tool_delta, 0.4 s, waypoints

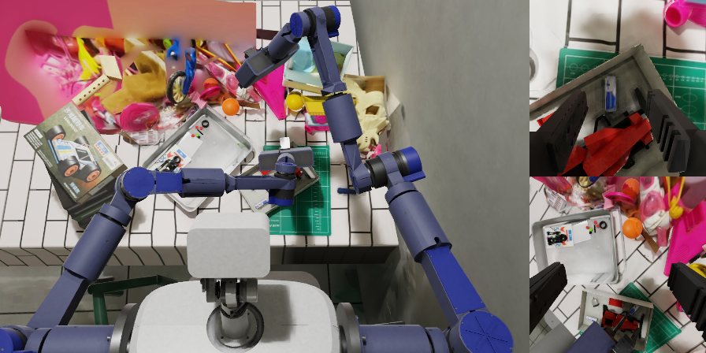R -31 1008 584, -37 92 9, 72 22 66, 66. L 71 1223 445, 6 89 45, 99 -10 7, 37. Camera 1317, 0 96 29, 100 0 0

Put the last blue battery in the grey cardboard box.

R500500500500500500501 L540508425500500500545
